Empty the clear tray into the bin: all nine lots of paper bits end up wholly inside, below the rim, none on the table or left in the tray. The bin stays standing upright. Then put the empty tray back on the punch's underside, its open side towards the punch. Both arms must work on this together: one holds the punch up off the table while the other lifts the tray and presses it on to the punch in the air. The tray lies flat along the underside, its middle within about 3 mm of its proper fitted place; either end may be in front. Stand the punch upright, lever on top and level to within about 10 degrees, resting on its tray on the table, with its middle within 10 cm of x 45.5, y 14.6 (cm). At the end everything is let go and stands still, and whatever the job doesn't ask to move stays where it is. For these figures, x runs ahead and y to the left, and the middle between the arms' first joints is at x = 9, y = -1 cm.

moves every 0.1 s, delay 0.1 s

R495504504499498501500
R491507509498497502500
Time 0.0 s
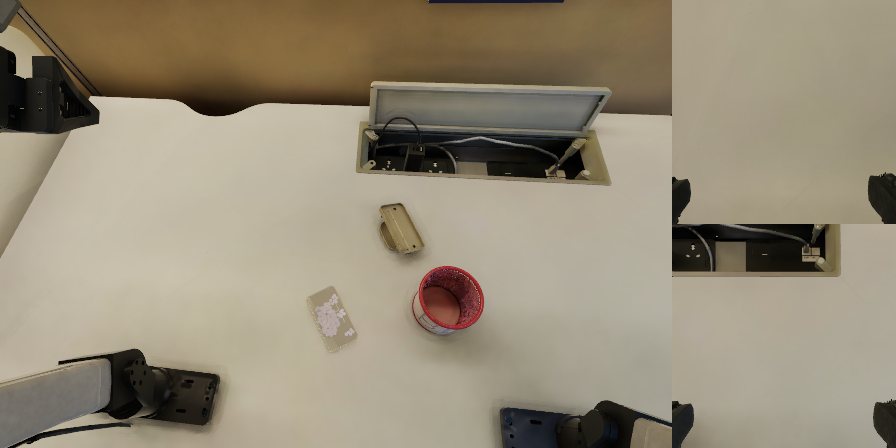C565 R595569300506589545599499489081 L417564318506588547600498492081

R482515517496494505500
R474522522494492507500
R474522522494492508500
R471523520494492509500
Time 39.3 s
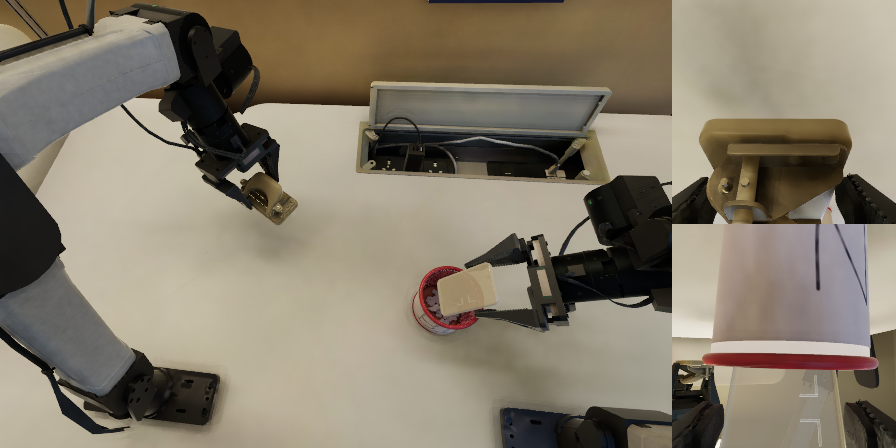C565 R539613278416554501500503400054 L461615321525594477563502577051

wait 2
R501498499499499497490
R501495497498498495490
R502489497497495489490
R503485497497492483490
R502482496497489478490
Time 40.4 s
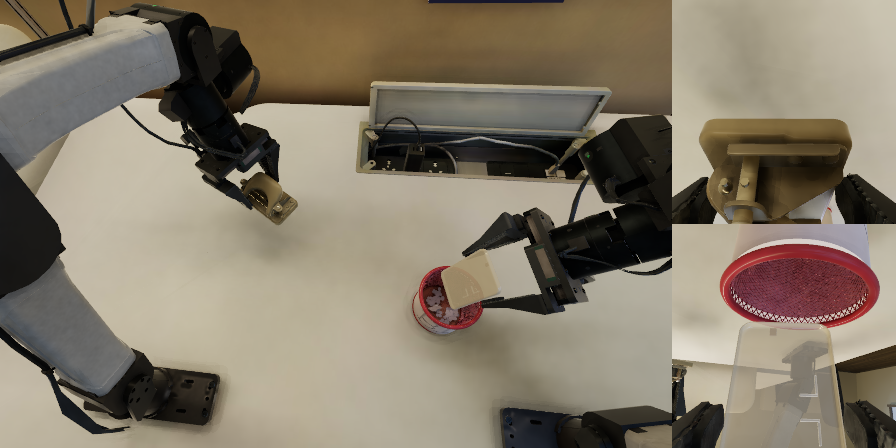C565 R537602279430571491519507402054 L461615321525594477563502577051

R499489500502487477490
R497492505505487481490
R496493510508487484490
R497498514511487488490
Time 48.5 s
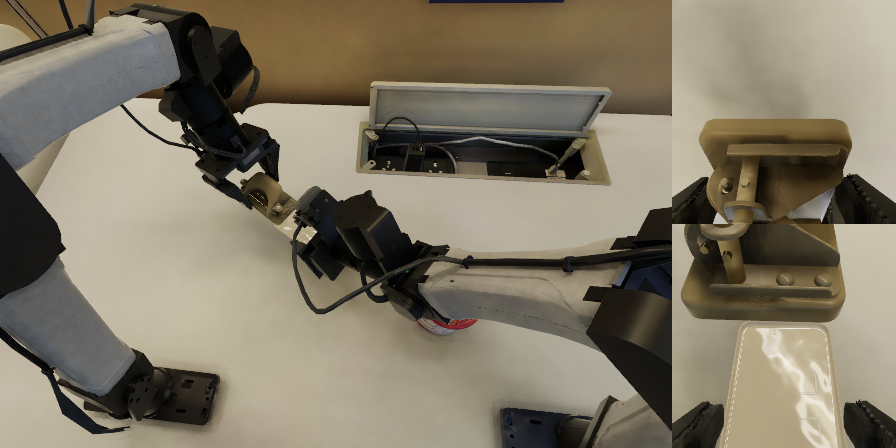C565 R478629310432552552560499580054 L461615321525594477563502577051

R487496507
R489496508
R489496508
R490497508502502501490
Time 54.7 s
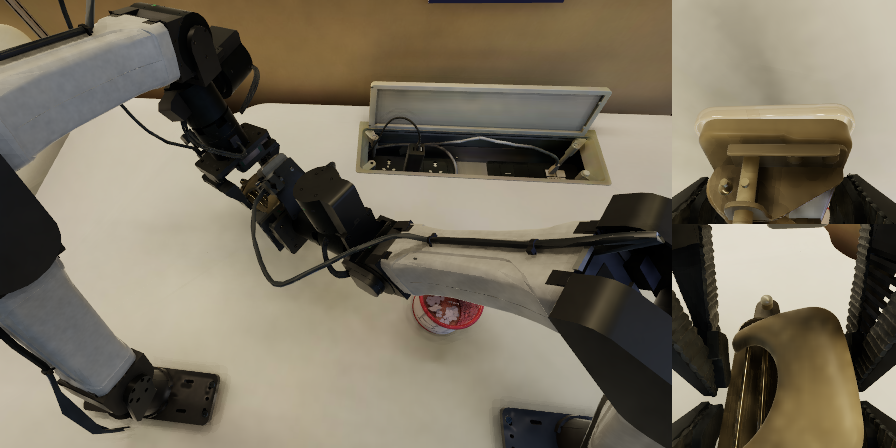C565 R464617319429541557563501578054 L461615321525594477563502577051

R503498497
R505498495503500499500
R506498494
R505496495501500498500
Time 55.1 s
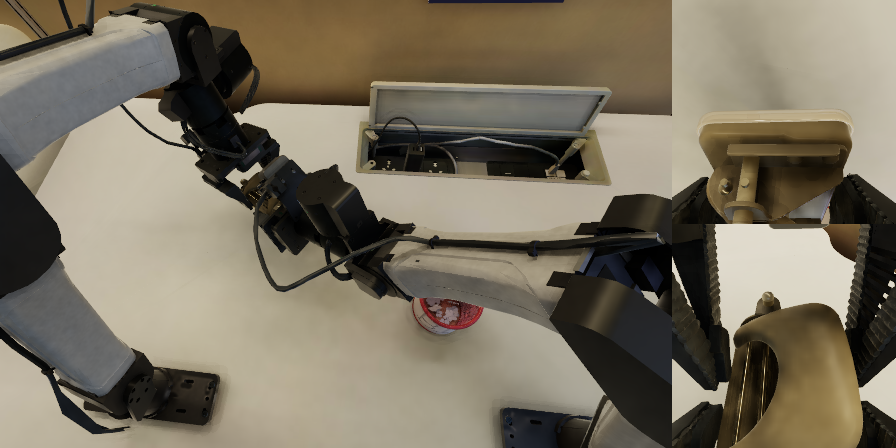C565 R465617318428540557562500578054 L462615321526594477563502577051

R504495497499500498500
R503493498498500497500 L498501502
R501491498497500496500 L498501502
R499488499498500496500 L498502503
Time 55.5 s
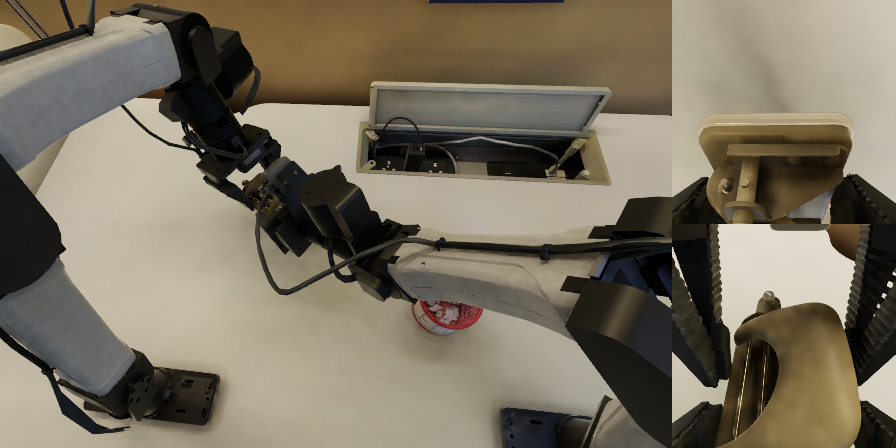C565 R466617318429541557562499579054 L462614320527593475563502577051

R498485501498500497500 L497502504
R497483502 L497502504
R496480503 L497502503
R495479503 L497502503
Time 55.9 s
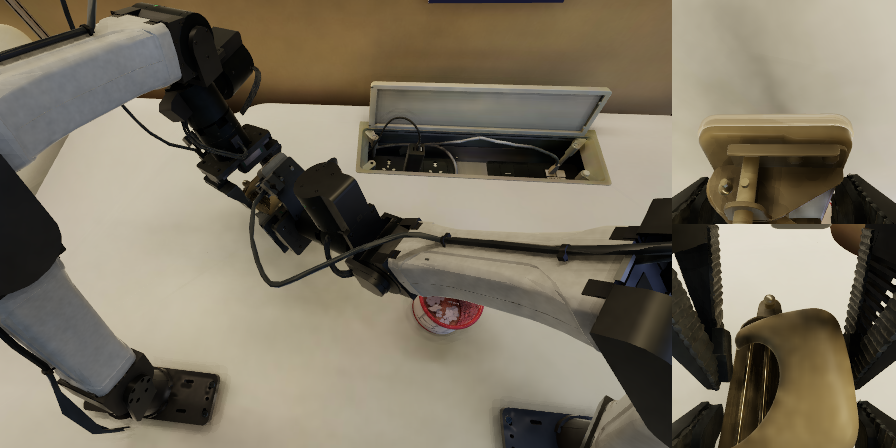C565 R466616318430545556562498579054 L463614320527593476563502577051

R495477503 L497501503
R496479503 L498501502
R496479503 L498501502
R496484503 L498501502
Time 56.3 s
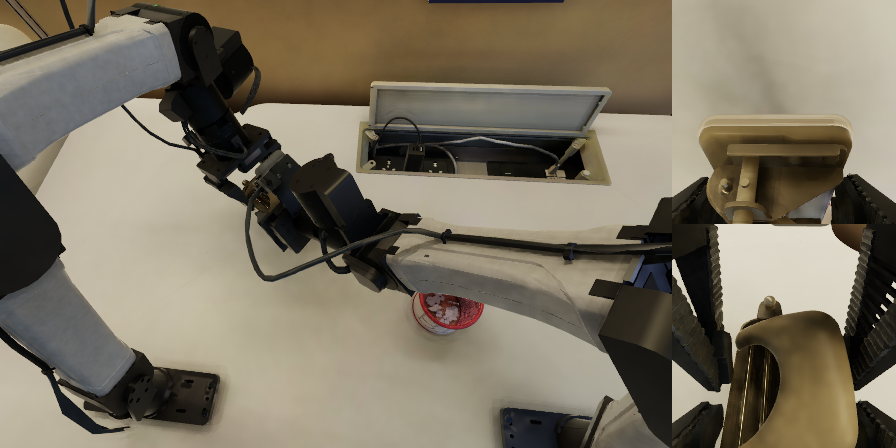C565 R466616318431547555562498579054 L462614320527593476563502577051

R495488503501500502500 L498501502
R495491503 L498501502
R495494503 L498501502
R495497503500500501500 L498501502
R496500503 L498501502
R496503503 L498501502
R495504503 L498501502
R495504502 L499501502
R495504503 L499501501
R496504503
R496504503
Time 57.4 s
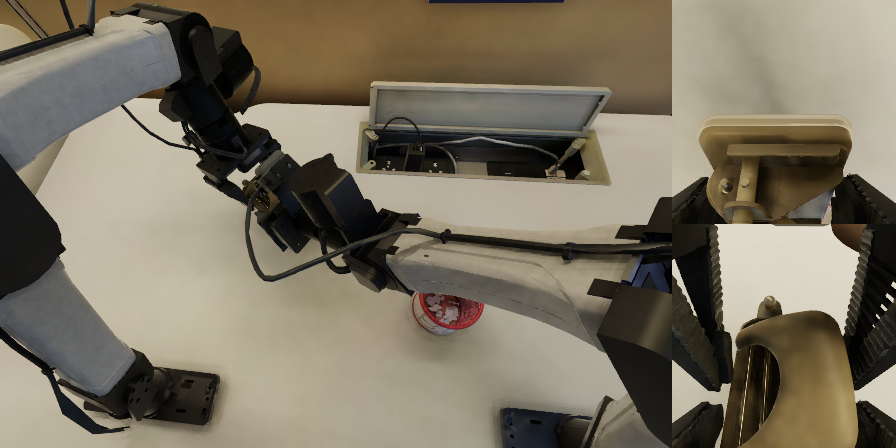C565 R466616318431547555562498579054 L462614320527593476563502577051

R496504502
R496504502
R497503502
R498503502
R498502501
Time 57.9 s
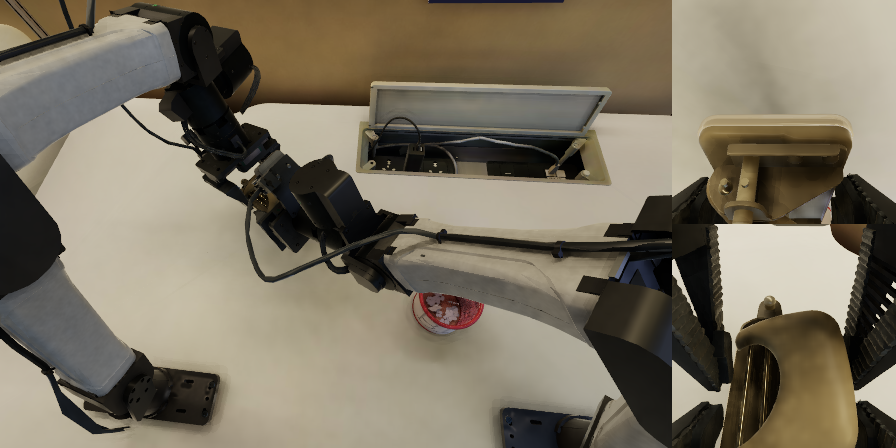C565 R465616318430546556562498579054 L462615321526594477563502577051

R499502500 L502500499
L502500498
L503499498
L503499498
L503499498
L503500498
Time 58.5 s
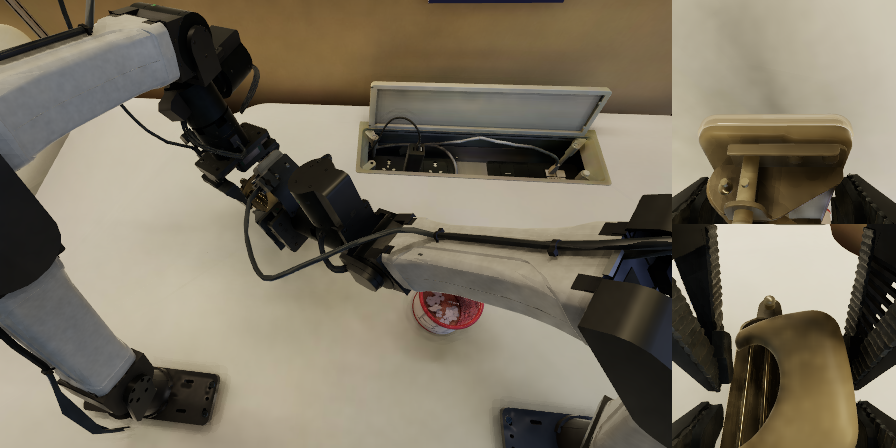C565 R465616319431546556562498579054 L461615321525594477563502578051

R500502499 L503499498
L503499498
L502500498
L502500498
L502500498
L502500498
L502500498
L502500498
L502500498
L501500498
R501502499499500499514
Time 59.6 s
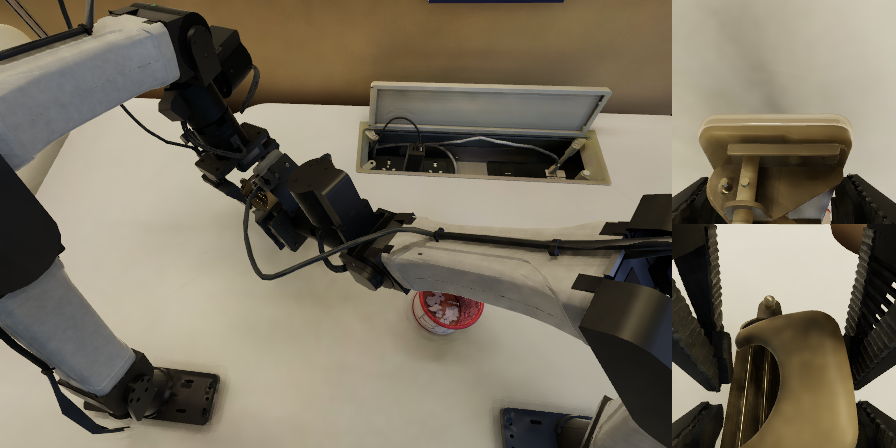C565 R465616319431546556562498579054 L461615321525594477563502578051

R501502499498500498512
R501504499498500497513 L501500498
R504509498497500496505 L501499497
R511509492497500495500 L500499496
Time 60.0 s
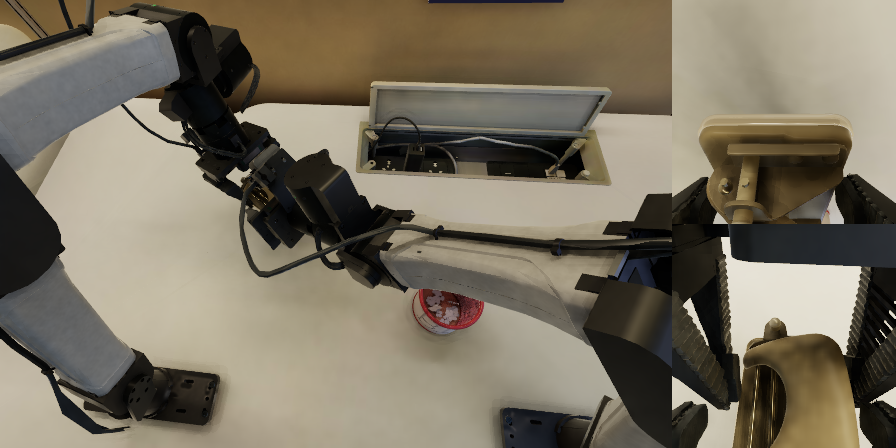C565 R464614320430544556562499578070 L461615322525594478563501577051

R516504488497500496500 L500499497
R525494481498500497500 L500500497
R532483475 L500500497
R530477477 L501500498
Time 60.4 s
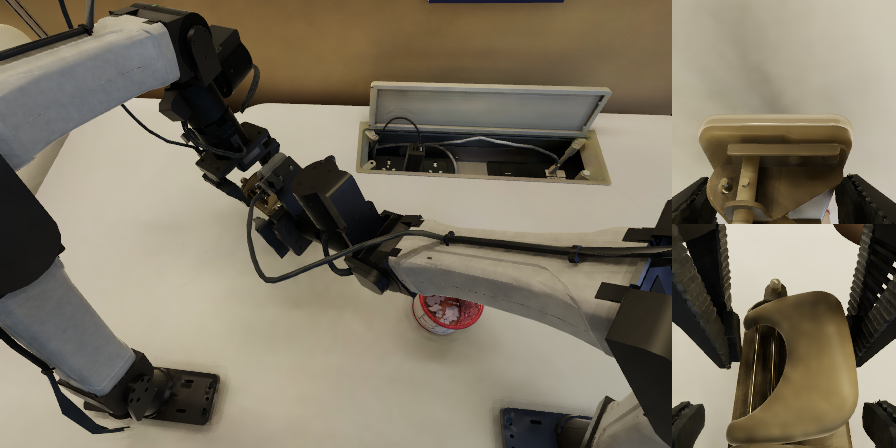C565 R468616316432548555562499579071 L461615322525594478563501577051

R533476486500502499500 L502504502499496499490
R538482494498504497500 L504507506499493499490
R535493497497504495500 L504508508499493499490
R538498508496506494500 L506512514499490499490
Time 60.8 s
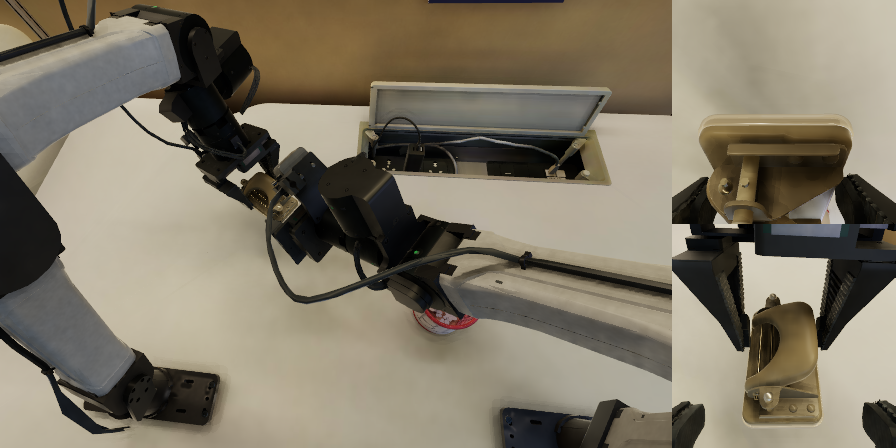C565 R476605311431546556563499578071 L461615321526594477562502578051

R539502517495507492500 L507517518500487499490
R543503523494509491500 L508519523500484499490
R532500516496506493500 L506514520501486499490
R530492515497505495500 L506515520501486499490
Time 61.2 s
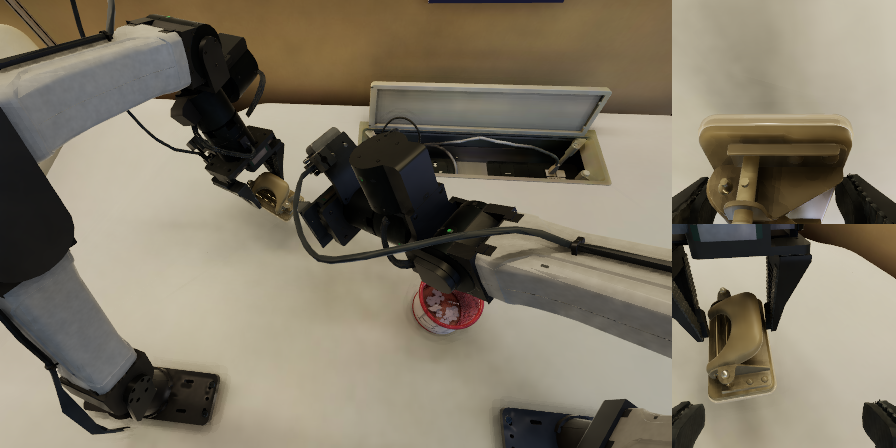C565 R488605318440552560570499571071 L463620324528594478555503584051

R532488516498505495500 L506517520501486499490
R537485519497507494500 L507521521501485499490
R533487517498506495500 L505518518500488499490
R533488513497505495500 L504517516500489499490
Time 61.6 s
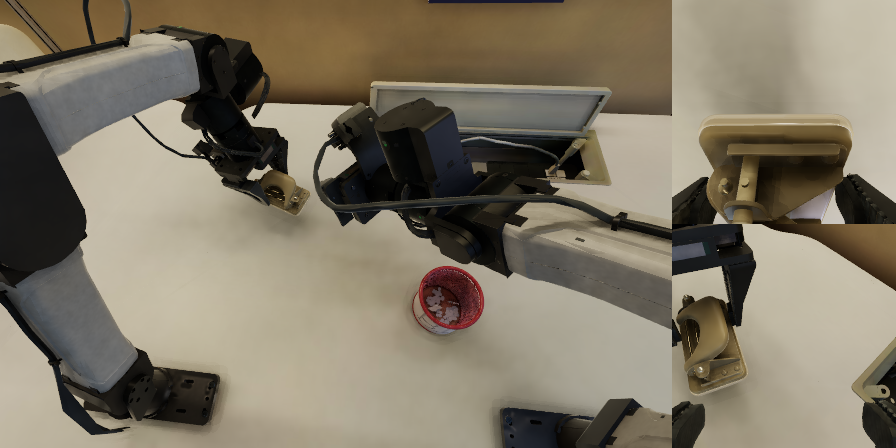C565 R497603324446556563576499565071 L464624328529594481545504589051

R537491510496506494500 L504516515501491499490
R543489513495507494500 L504517515501491499490
R535489510497505495500 L503515512501492499490
R535488507497505495500 L502514510501493499490
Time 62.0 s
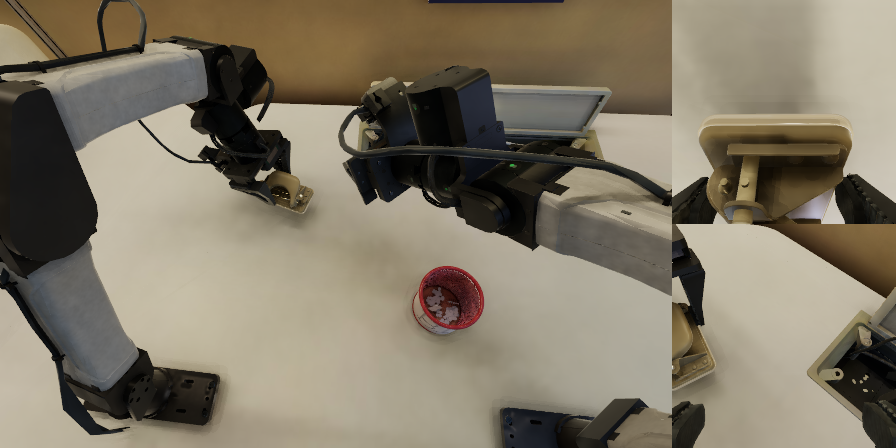C565 R507600330454560565581498559071 L465628331530594483539504592051

R537489504496505495500 L502512509501494499490
R543488505495506495500 L502512510501495499490
R537488504496505496500 L502511509501496499490
R536488501496505496505 L501510507501496499490
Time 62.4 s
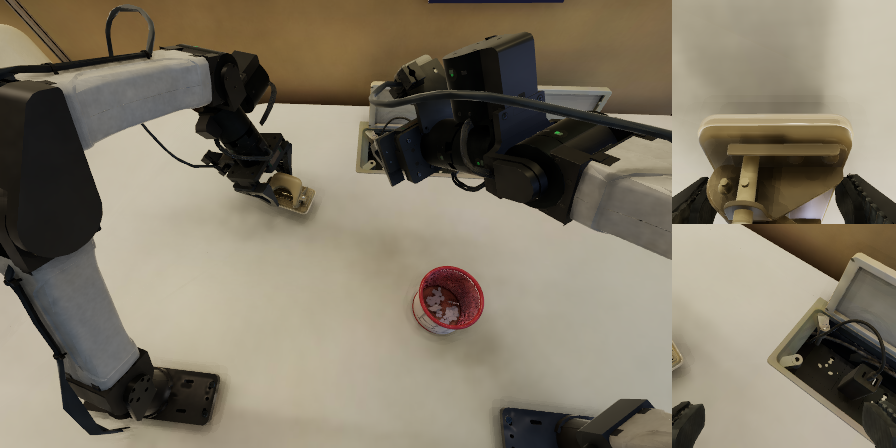C565 R519597334462564567586497552071 L466631332531594484536504593051

R537489497495505496505 L501509506501497499490
R543487497494506495500 L501508506501497499490
R537488497495505496500 L501507507501497499490
R537487495495505496500 L501506506501497499490
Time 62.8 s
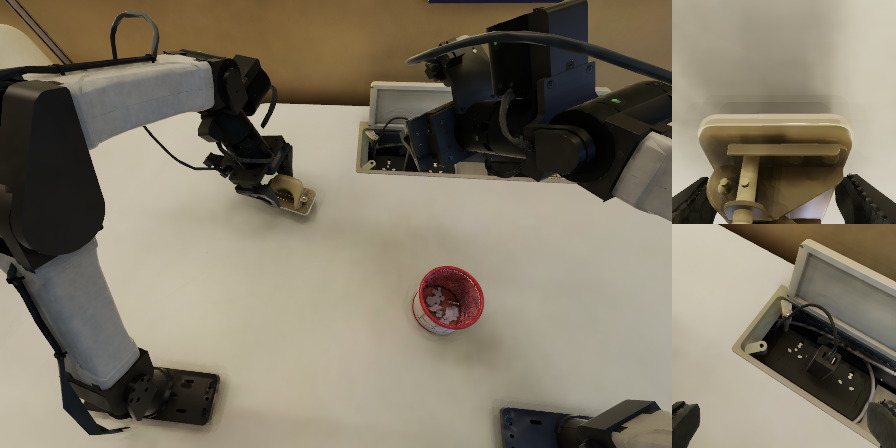C565 R530593336469567567590497544076 L466633332531594484536504593051

R538489491494505496500 L501507505
R544488490493506496500 L500506505
R536489491494505497500 L501506505
R535489487494505497500 L501505506
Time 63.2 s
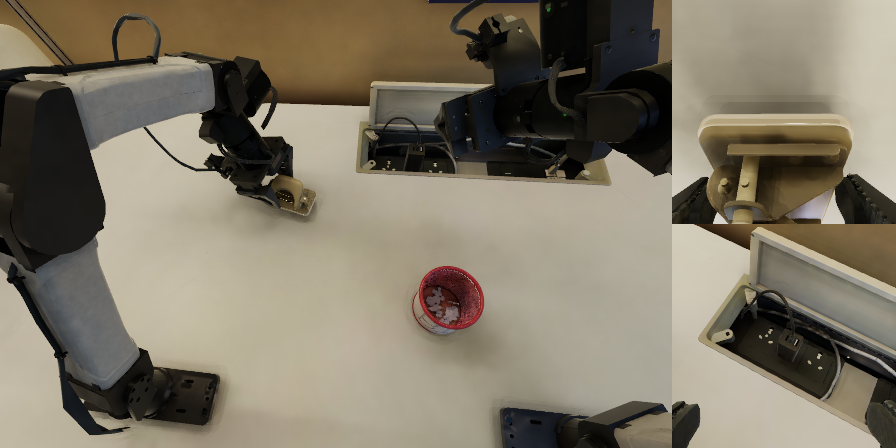C565 R542590336477571567593496536076 L466633332531594485535504593051

R535489484493505497500 L501505505
R541488481493506497500 L500505505
R535488484494505498500 L500504505
R533489480494505498500 L500504504
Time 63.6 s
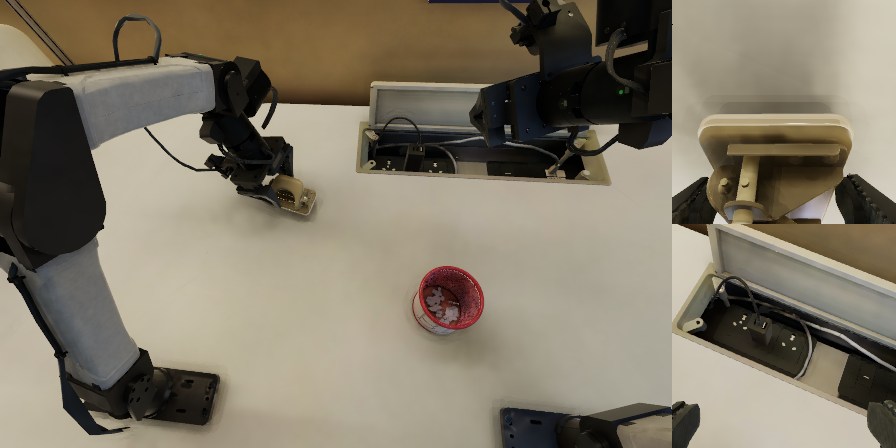C565 R554586335484574565596496528076 L466634332531594485535503594051

R533489477493505498500 L500502503
R539488475492506498500
R532489478493505499500
R529489475493504499500
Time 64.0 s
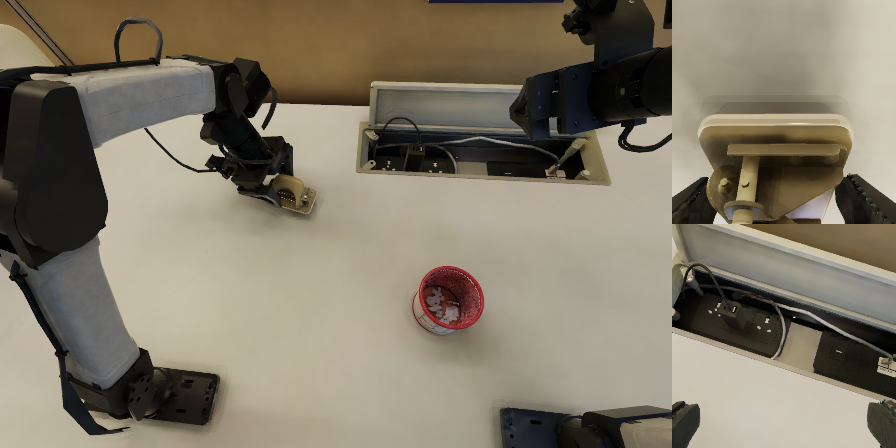C565 R565582331491577563598496520076 L466635333532594486533503594051

R528491470492505499500
R533489466491506499500
R527490471493505500500
R525490468492505500505
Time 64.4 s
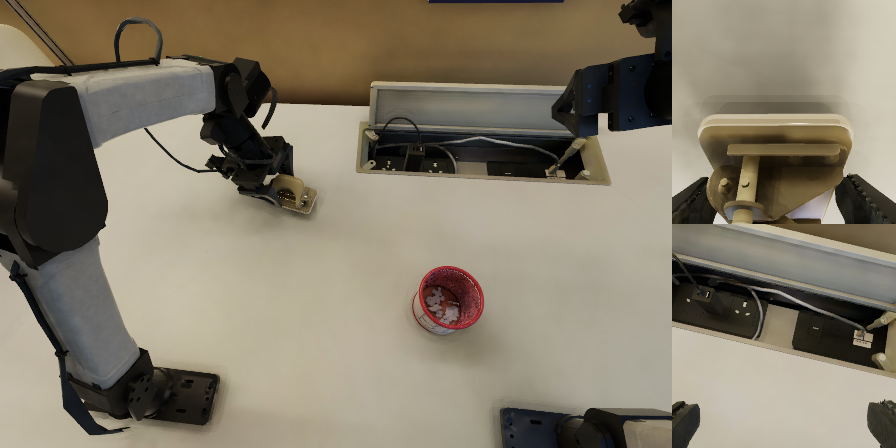C565 R575578326497580559599496511076 L466635333532594486533503594051

R524492464491505501505
R528490460490507501500
R521492465492505500500
R516492464492504501500
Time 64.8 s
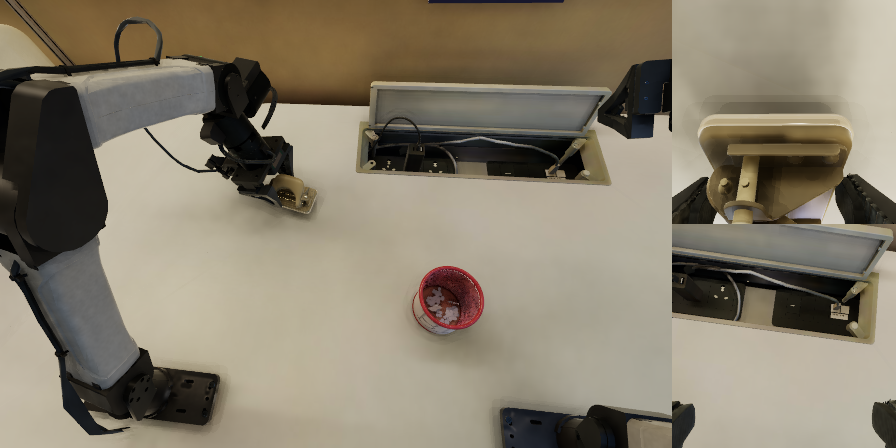C565 R585574319502583555600497502080 L466635333532594486533503594051

R514494464492504501500
R515494464492504501500
R512495467493504501500
R508496471494502502500
